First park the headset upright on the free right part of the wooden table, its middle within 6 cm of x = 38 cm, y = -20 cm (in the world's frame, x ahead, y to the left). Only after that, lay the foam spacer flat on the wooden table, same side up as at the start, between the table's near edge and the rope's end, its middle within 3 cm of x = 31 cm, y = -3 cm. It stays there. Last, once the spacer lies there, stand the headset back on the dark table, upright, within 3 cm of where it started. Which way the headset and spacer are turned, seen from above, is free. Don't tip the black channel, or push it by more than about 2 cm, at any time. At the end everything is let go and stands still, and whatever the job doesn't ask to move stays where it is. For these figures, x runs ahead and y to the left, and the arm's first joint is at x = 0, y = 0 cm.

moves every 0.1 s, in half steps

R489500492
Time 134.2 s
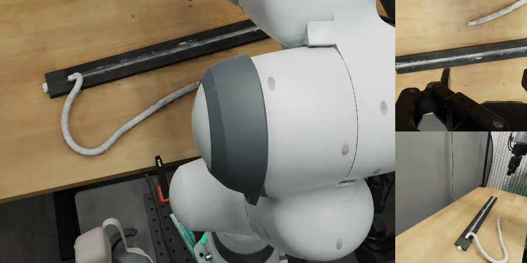C564 R508686415496600507401497483088e526585296

R478502485
R451502465
R428504448499500498500
R399504421
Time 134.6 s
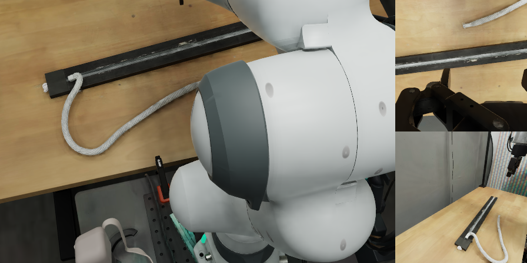C564 R501687413496600506402498482088e526585295

R381502401498500501500
R374502380
R376502370497500499500
R383504359
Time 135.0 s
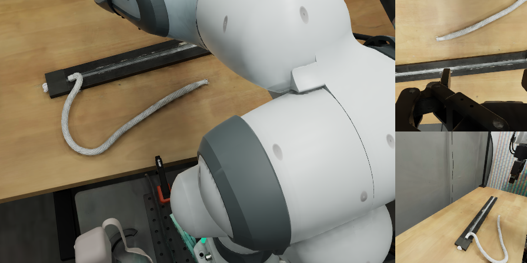C564 R481688398497600504402497480088e527586288

R390506355
R401508349499502498500
R410508346
R423510339
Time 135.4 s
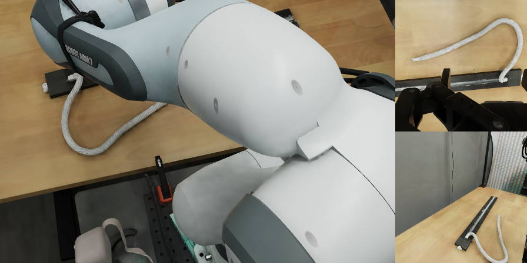C564 R464690377497600503402498479088e531590279

R431510337502502499500
R444512332502502499500
R452514330501502497500
R464516328
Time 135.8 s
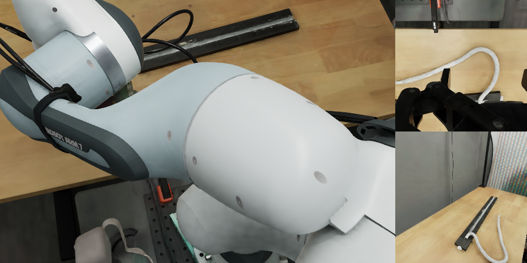C564 R453692355498600501402499478088e537594272

R473516327500502500500
R485518328
R494518327500502500500
R504518333
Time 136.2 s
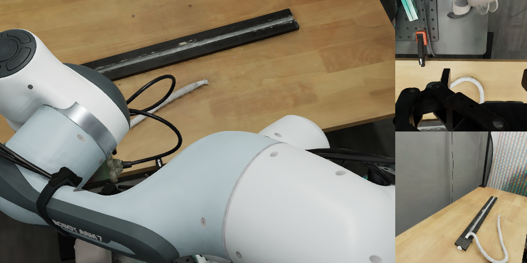C564 R447695325499600499403499477088e550601268

R510518337
R513516358502502499500
R515516378e563552486
R512512411e544542485
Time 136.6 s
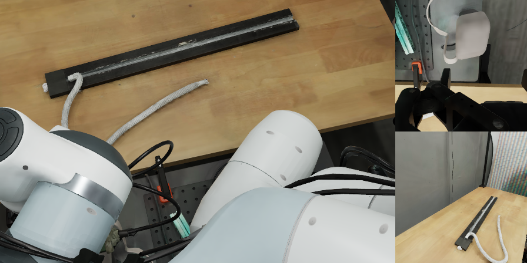C564 R448698302500600499403500475088e560607267

R509508438
R507504467
R506500483
R506498490
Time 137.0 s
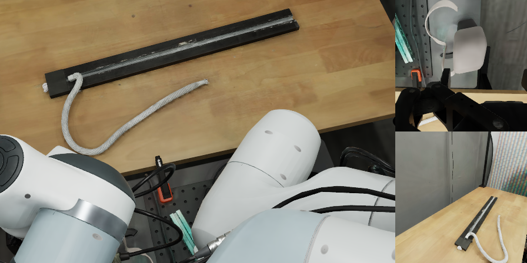C564 R448699297500600500403500476088e562609267

R505498493
R505498493
R505498493
R503498494
R503498496
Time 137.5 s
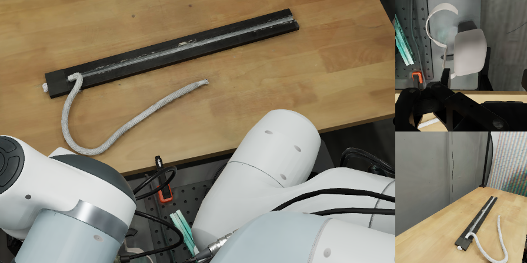C564 R448699297500600499403500477088e563610266

hold
hold
hold
hold
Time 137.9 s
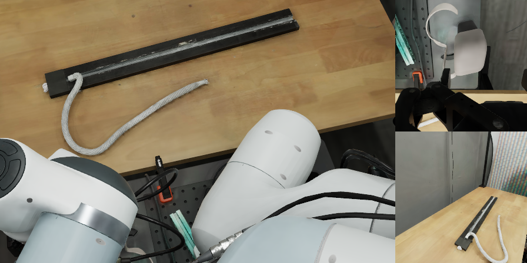C564 R449698296500600500403500477088e563611266

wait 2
R504512503
R507522505
R513546511
R517564518500502500500
R512578518
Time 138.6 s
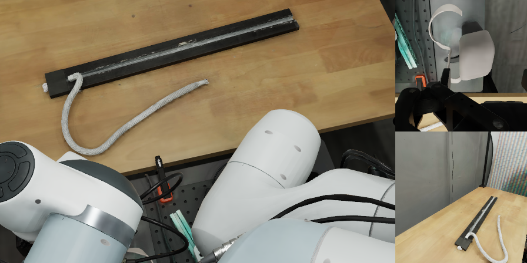C564 R451704297501600500402501480088e563611265

R508586514
R502586508e466468509
R499584503499494503500e456462511
R496568502498492501500
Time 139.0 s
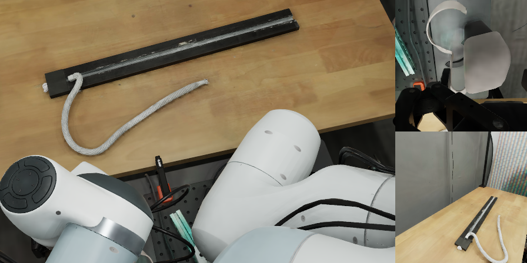C564 R452716298500600500402500481088e561609265

R495552503498494501500
R493540504498494501500
R490532503
R491524505498494501460
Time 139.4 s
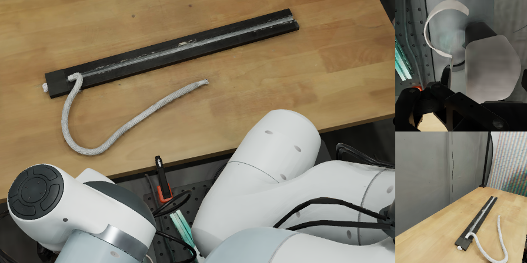C564 R453721298500600500402500481087e557606266

R491516505498494501460e474486498
R491510505498494501460e479490495
R491506505501494502460
R491504505501494502460
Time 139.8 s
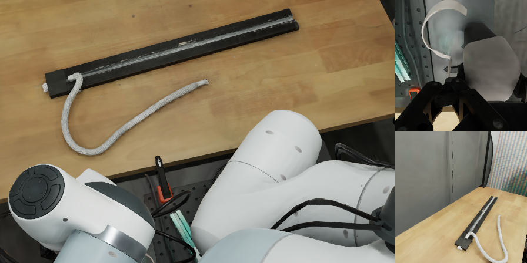C564 R452722298500600499402500480054e556605266

R493504504500494500460
R495504503500496500460
R495506503500496500460
R495506503500496500460
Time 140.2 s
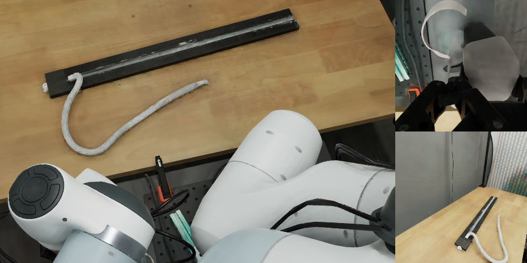C564 R452722298500600499402500480050e556606266

R495506503500496500460
R495506503
R495506503
R495506503
R495506503
R495506503
R495506503
R495506503
R495506503
R495506503
R495506503
R495506503
R495506503
R496492502
R496478502
R498450501500500500490
R500422500
R493388508
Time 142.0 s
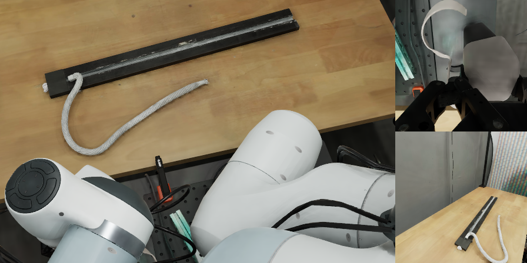C564 R453718299502600498402502479050e558608265

R487364514
R482356554503500505490e523546467
R480358589505500504490e487524464
R477394636
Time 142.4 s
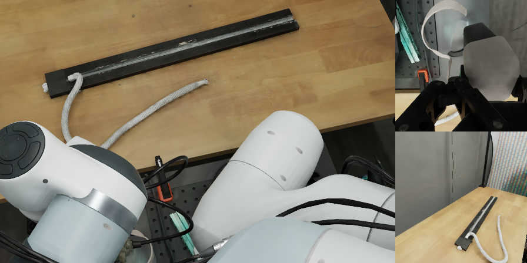C564 R452702305501600499402500480050e560612262

R476428668
R478460684
R476478689
R481486689
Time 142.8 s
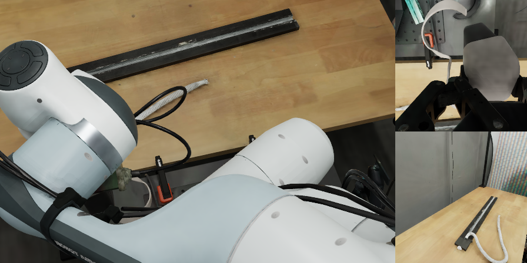C564 R451697328500600502402501481050e548608258

R486488686
R501488684
R517490685498496501490
R542492680
